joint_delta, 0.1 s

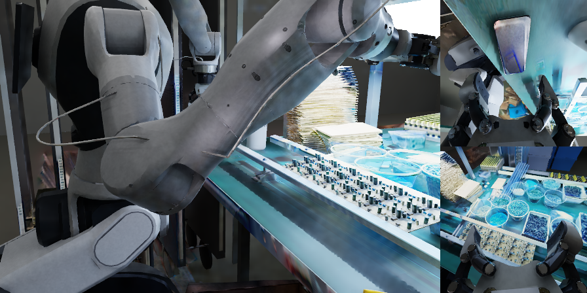R joints -93 -37 134 -109 -11 -24 65, 454 -448 326, 90 36 -24, 37 -93 0, 126. L joints -59 -79 98 -119 -141 26 -20, 325 308 125, -2 -4 -100, 95 -33 0, 97. Camera -72 -983 334, 32 92 -23, 94 -33 0

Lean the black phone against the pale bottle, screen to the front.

L527517498513506488487501
